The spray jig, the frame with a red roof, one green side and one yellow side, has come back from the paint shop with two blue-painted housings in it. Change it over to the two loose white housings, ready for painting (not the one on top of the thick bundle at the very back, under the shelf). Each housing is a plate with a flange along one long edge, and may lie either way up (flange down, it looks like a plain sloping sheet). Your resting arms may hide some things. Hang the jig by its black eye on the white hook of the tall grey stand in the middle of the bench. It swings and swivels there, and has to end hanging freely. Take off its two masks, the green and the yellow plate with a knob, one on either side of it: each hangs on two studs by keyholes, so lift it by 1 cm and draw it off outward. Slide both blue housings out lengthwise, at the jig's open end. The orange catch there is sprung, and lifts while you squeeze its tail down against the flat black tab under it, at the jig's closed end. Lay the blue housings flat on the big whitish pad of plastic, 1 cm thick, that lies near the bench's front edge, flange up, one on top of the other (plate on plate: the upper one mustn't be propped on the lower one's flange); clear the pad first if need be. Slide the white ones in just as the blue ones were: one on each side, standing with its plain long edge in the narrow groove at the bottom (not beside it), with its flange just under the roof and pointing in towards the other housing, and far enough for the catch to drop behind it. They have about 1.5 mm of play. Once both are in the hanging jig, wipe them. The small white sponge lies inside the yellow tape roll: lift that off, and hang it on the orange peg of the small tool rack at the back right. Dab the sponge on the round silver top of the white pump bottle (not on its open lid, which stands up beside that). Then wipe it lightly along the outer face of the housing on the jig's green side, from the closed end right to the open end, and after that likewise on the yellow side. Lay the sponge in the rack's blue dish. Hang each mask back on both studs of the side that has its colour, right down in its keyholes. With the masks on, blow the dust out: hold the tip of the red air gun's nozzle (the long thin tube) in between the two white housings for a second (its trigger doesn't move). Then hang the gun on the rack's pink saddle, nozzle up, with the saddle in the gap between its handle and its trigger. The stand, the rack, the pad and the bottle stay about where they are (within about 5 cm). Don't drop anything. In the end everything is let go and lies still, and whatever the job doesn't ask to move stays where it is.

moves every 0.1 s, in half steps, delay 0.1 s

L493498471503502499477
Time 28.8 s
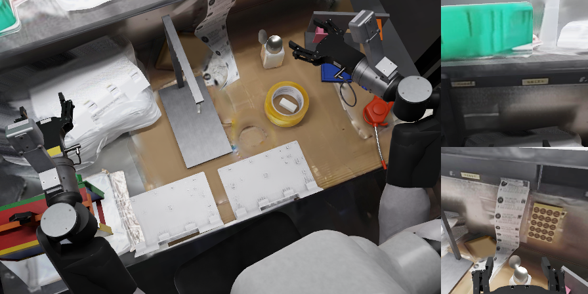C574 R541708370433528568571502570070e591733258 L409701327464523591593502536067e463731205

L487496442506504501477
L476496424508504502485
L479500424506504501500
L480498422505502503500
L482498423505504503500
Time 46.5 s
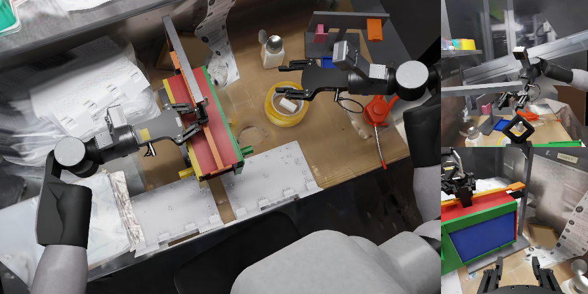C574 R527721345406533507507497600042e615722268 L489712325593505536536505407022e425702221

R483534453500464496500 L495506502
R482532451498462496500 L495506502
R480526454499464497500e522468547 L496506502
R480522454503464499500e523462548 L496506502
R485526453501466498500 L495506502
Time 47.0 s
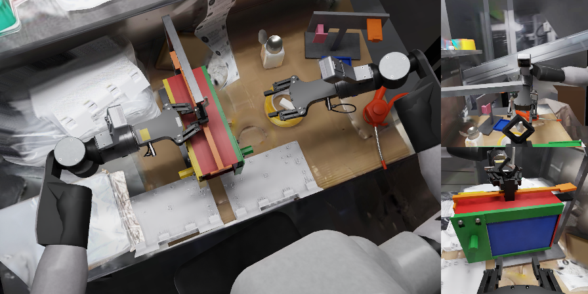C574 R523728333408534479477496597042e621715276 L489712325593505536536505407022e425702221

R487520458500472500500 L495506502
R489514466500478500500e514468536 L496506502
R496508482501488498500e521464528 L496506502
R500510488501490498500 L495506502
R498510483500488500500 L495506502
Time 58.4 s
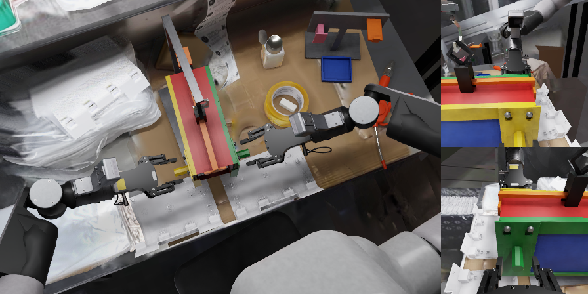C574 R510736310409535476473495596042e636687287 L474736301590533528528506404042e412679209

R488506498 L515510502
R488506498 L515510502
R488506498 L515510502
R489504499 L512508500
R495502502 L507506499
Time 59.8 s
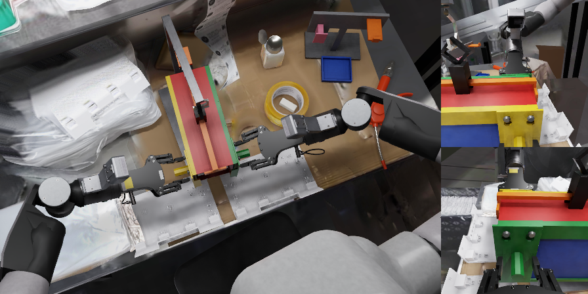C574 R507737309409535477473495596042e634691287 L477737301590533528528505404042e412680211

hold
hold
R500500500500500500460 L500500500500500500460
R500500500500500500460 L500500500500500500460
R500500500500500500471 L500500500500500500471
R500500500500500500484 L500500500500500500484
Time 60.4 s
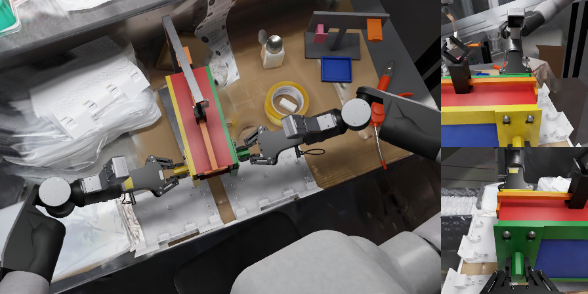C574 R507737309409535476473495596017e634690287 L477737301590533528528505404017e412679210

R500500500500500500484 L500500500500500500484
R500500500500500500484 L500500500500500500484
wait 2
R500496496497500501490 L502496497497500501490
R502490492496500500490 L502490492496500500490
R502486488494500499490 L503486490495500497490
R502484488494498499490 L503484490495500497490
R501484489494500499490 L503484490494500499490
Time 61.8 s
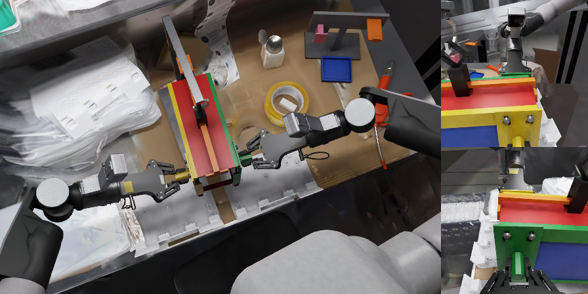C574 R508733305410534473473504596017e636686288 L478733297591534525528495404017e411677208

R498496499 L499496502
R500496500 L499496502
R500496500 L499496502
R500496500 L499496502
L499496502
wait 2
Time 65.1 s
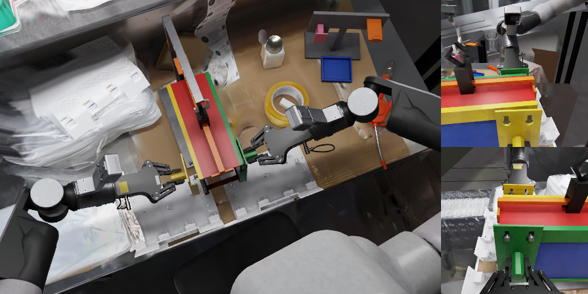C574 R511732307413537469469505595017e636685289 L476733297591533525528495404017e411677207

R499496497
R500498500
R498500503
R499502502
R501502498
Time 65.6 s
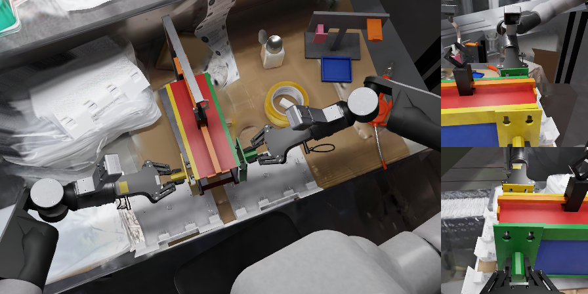C574 R511732307413537469469505595017e636685289 L476733297591533525528495404017e411677207

hold
hold
hold
hold
R524500507500500504490 L477498487500496500490
R548502513498500508490 L454496476499492502490
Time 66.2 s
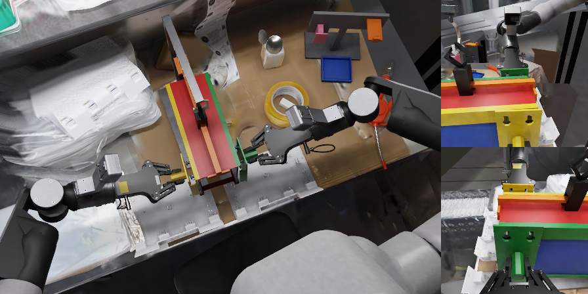C574 R512731307412535469468504595017e636683289 L475732296591533525528496404017e411676207

R550520521500498488490 L461504484504500514490
R537530521503492470490 L481512501511510525490
R528518523508490465490 L494512510515514529490
R525512525509492468490 L494512510515514529490
R529512521507492467490 L494510510514516528490
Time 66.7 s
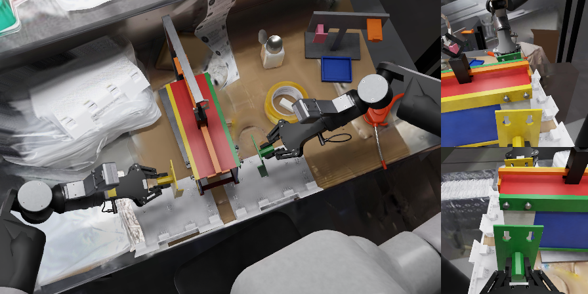C574 R524738312426557465464511593017e636679291 L467736296583551523520511403017e410673205

R529512521507492467490 L492512509514518528490
R529510521509494468490 L494512510514518528490
R529508521509496468490 L494512510511516529490
R532510516509496468490 L494512510511518529490
R532510516509494468490 L492512509512520528490
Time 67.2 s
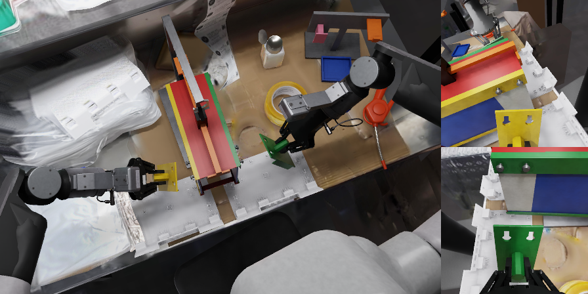C574 R533743316447578466464516592017e634680294 L465739298571568518502524403017e410670209

R533512514509494468490 L492514509512520528490
R531510515509496468490 L494514510511520529490
R532512513509496468490 L497512510511520529490
R530512512509496468490e479480532 L494512510512520528490
R533514512509496468490e480454539 L494514510510520527490
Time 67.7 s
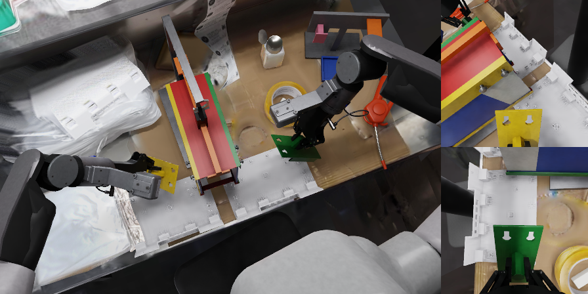C574 R543748318475592470465521591017e629680300 L461743300554583515478531408017e411667214

R539514520513496466490 L495514509509522528490e505476528
R540512523513496466490 L495514509509522528490e505474528
R539512520512496467490 L493514508508522527490
R540512523513496466490 L495514509508522527490
R541514521513494466490 L495514509507524529490
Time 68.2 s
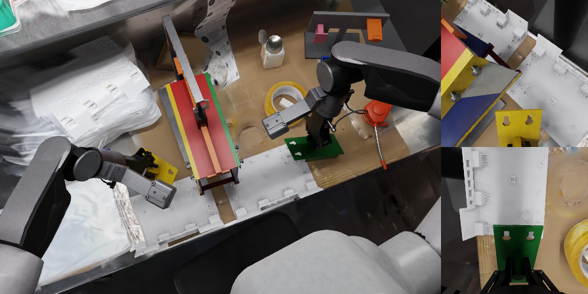C574 R555754321506597477469524592017e623669309 L458747303534593514453530417017e412663220

R544516520513492466490 L496516507505524528490
R546516519513494466490 L496516507505522528490
R549516519513494466490 L493516508505522528490
R549516519513492466490 L493516508505524528490
R530522512507496479490 L494518506505524528490
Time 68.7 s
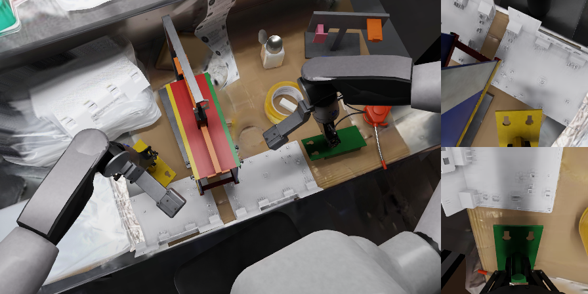C574 R567759324536592488471524593017e613661316 L455751306511598515431518430017e414660227

R508526507502498492490 L494518506505524528490
R501530503e479496509 L494518506503524527490e516478532
R500530500e478492510 L493518505503524527490e519476536
R502514504 L490516506502524529490
R500502504 L492518507502524529490
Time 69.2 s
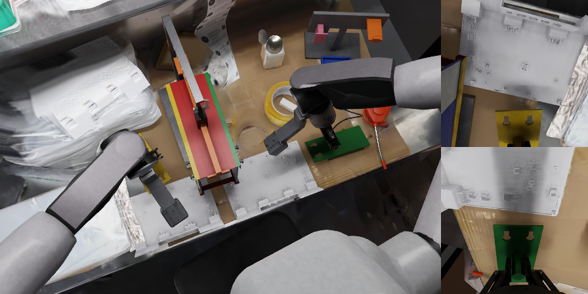C574 R568765325539591489471524593017e607660320 L452755308488597519414499448017e418657236

L493518508502524529490
Re491482504 L493518505500524528490
Re488478505 L491518508500522528490
R501498503 L490518510500522528490e533482544
L493522508500514516490e529484535
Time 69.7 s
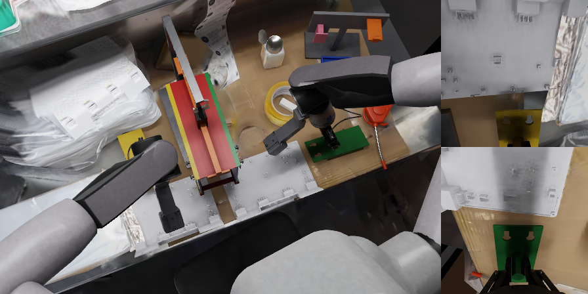C574 R568765325539591489471524593017e605658320 L449760311469592524409479466017e423656243

L494520506501506507490
L494518503
L500514500
L500514500
Re495488502 L499516502
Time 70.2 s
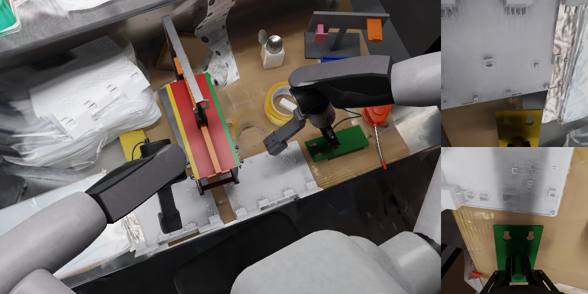C574 R568765325540591489471524593017e605658320 L448762312468591525409477467017e425655246

Re495488502 L500518500
L500516500
L500514500
L500510500
L501506498
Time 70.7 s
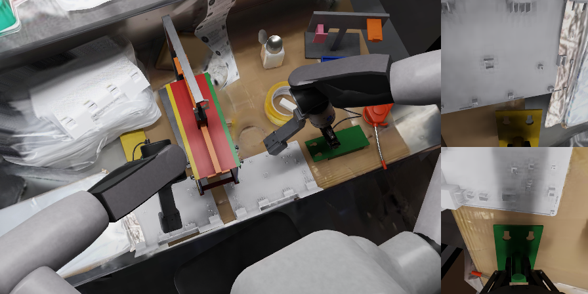C574 R568765325540591489471524593017e604656321 L448765312468591525409477467017e426656247

hold
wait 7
R500500500500500500540 L500500500500500500514
R500500500500500500540 L500500500500500500511
R500500500500500500535 L500500500500500500509
R500500500500500500515
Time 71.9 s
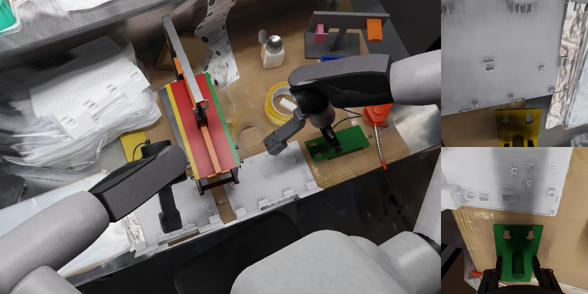C574 R568765325540591489471524593054e604656321 L448765312468591525409477467027e426656247

hold
hold
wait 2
R486468504 L511468493
R473436508 L523436483
R457442524505492515500 L518440492506490490500
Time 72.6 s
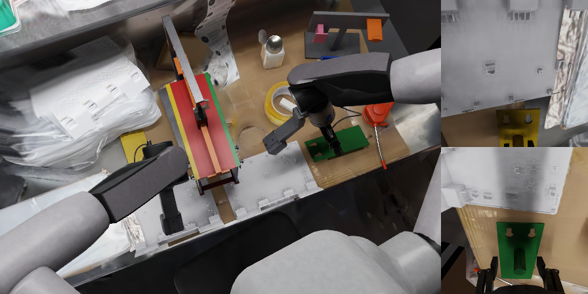C574 R566759325540591488471525592057e605655320 L450760310468592524409476467027e425655245

R451464530508486527500 L504462500509478480500
R452474528506484531500 L496478500508472474500e477484464
R451476530506482531500 L497478501508474474500e479484465
R450478531507482532500 L493480501508474477500
R450480531509484533500 L497482498509474475500
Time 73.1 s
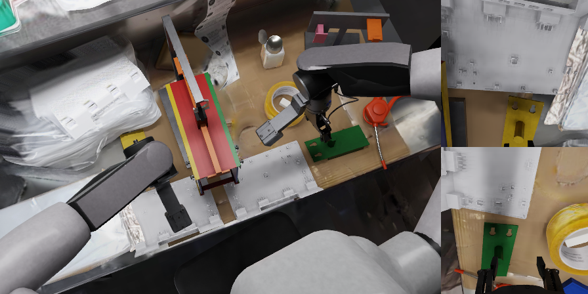C574 R552752333513599498451508586057e612652316 L452754309484595525416500445027e420651236

R448482530510484531500 L498482499508474474500
R449482529508484530500 L498486496506474473500
R449482529508482530500 L497486498506472473500
R451484530511484529500 L498486496505472475500
R454486529511484529500 L499484497505474475500
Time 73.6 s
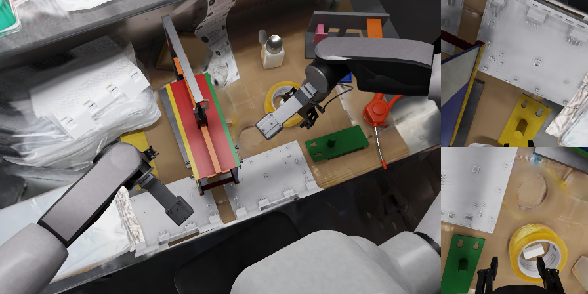C574 R539748340488599506439488578057e618654312 L452751308498596527432519429027e415653227

R454488524511484529500 L499486497505474475500
R455488527511484529500 L497486498505474475500
R455488527512484528500 L499486497503474474500
R457488526512486528500 L498486496503472474500
R458488525512486528500 L498486496503472474500
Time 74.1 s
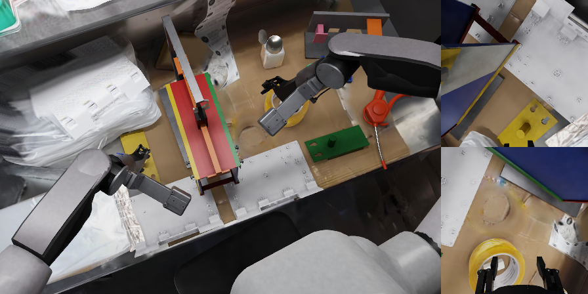C574 R526744346461591512434463565057e622656310 L452747308513594532457534417027e411656218

R460488526512486528500 L498486496503474474500
R460486526514486528500 L498486496503474474500
R460486526514488528500e506520497 L498486496501474473500
R461488524512488528500 L498486495501474473500
R462490522513486526500 L498486496501474473500
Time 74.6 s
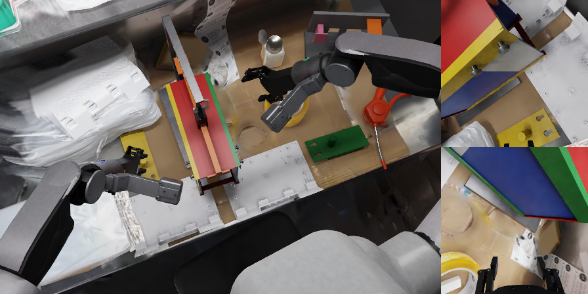C574 R514739352436575516440438550057e623659309 L453744307527589538486543411027e410659209

R462490522515486527500 L498486496501474473500
R460486521515488527500 L498486496501476473500
R463488520515488527500 L497486494500476472500
R461484519515488527500 L497486494500476472500
R462486518515488527500 L498486496500476472500e501520466
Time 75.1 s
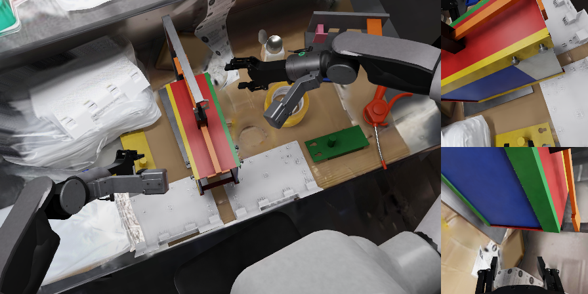C574 R503734357417553516454418533057e620662312 L453740306539580545517542411027e409662201

R462486518514488528500 L498486495499476474500e501520466
R462488518515488527500 L498488495498474471500
R463488516515490527500 L498486495498476471500
R461484512515490529500e468536516 L497488494497478473500
R461486508514490528500e466540515 L497486494498478471500
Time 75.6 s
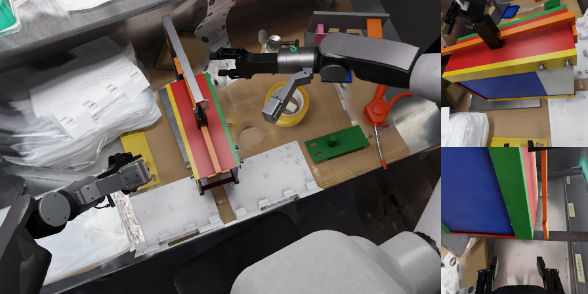C574 R491726362403523511478403514057e612667317 L454736305549569554547531418027e410665193

R466488504512490528500 L497488494497478473500
R479498500507494516500 L496492495500486484500
R485500494505496512500 L498492496500490488500
R484492488505494515500 L499490497499490486500
R484496488504494514500 L498492499499490486500
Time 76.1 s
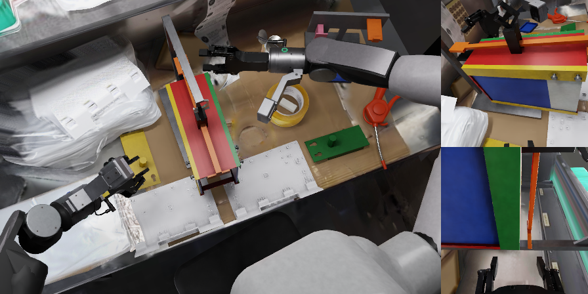C574 R486723361400507507493400506057e606673319 L453734304552563558560522423027e410666189

R487498490503496511500 L498494499500490488500
R492500493502498508500 L498494499499494493500
R498502496 L499490497498490483500
R500504500 L498486496499482474500
L493494496498486483500
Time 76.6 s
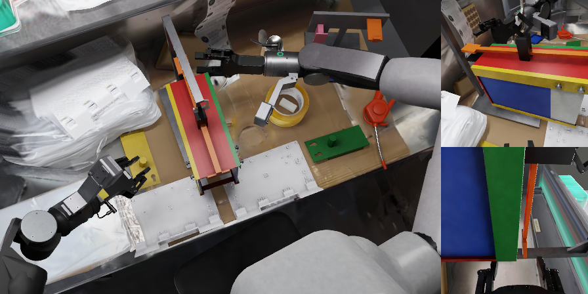C574 R484722359400501505499400505057e604675320 L453732304554555563571510430027e411666186

L498492495498488483500
L500486496498484476500
L498492496498488483500
L498496496500496496500
L498496499
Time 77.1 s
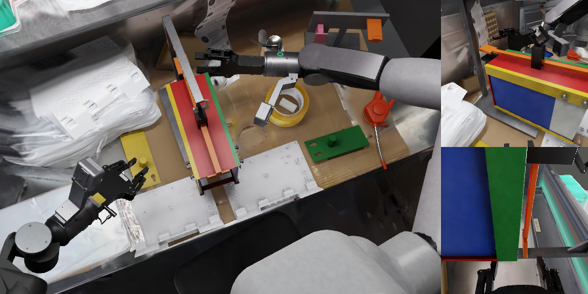C574 R484722359400501505499400505057e604675320 L454731303555550567577500436027e411666184

L497496501
L497496501
L497498501
L497498501
hold
L497498501
L497498501
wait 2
R483502497500494500500
R468502496500490500500
R465498494500490500500
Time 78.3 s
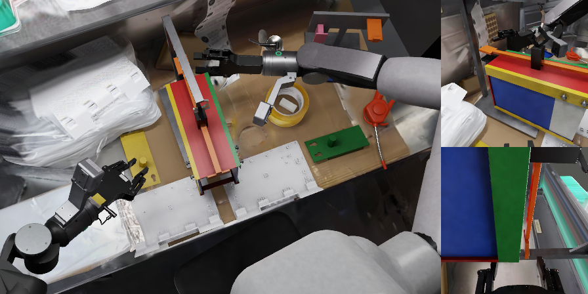C574 R481723359400501502499400505057e601676320 L454731303555549567577500436027e411666183

R480498495500494500500
R483498497500494500500
R483498497500494500500
R483496497500494500500
R485496498
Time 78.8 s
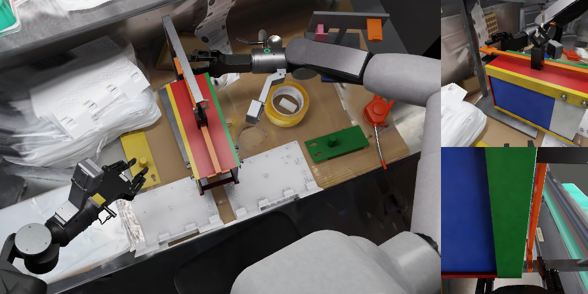C574 R477724358400502496498400505057e596677322 L453731303555549567577501436027e411666183

R485496498500496500500
R485496498500494500500
R485494498
R488494500
R496494500
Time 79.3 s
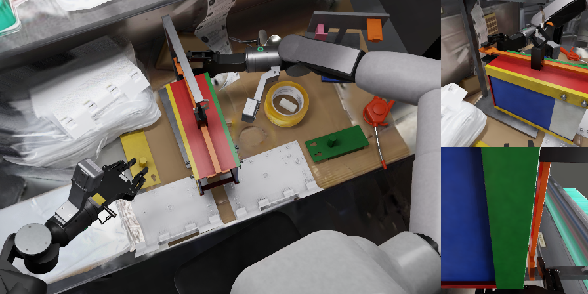C574 R473724357400502493498400505057e593677323 L453731303555549567577501436027e411666183

R499496502
R499496502
R499496502
R499496502
R499496502
R499496502
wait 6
R501502498500498500460
R501504498500498500460
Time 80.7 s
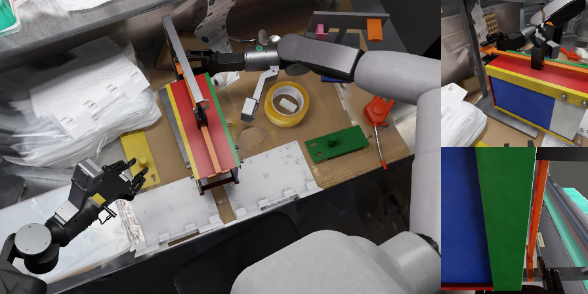C574 R473723357400502493498400505045e592677323 L453731303555549567577501436027e411666183

R500506500500500500460
R501506498500500500472
R499506497500500500480
R499508497500500500480
R499508497500500500480
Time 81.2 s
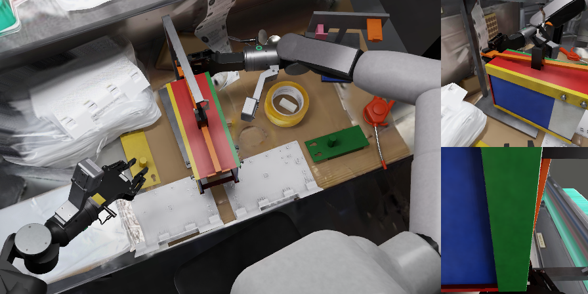C574 R473724358400502493498400505021e593677323 L453731303555549567577501436027e411666183

R502506497
R519506504500514500490
R536506509498528499490
R548508504496534500490
R550506501497534501490
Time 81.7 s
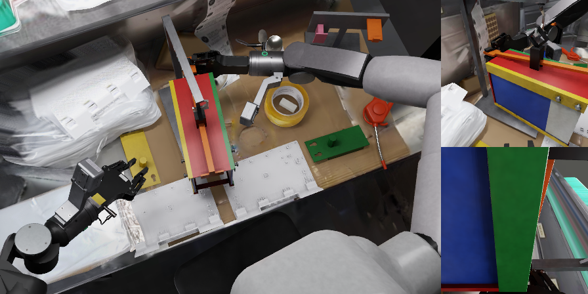C574 R478724360400502509499400505020e600677320 L453731303555549567577501436027e411666183

R549506498497534501490
R549506495497534501490
R548508493496534500490
R547508490497534498490
R546506485498534499490e540512474
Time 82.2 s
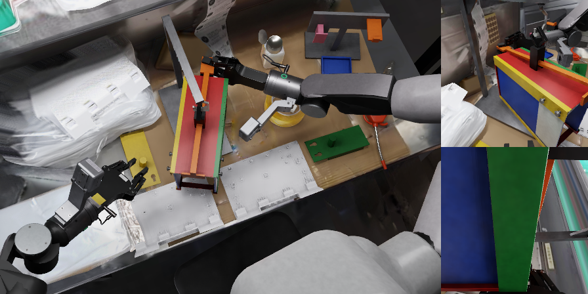C574 R490724360408501540501400506020e612677315 L453731303555549567577501436027e411666183

R545506482497534501490e533516475
R544510479495532502490
R542508478496532500490
R526506483498518499490
R520506481497516501490
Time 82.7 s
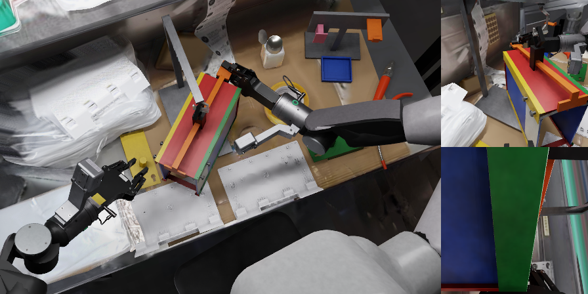C574 R499725357422502563503400507020e617679311 L453731303555549567577501436027e411666183

R525506484499522502490
R521506480497520501490
R512506484498510499490
R510506487498508499490
R511506488498510499490
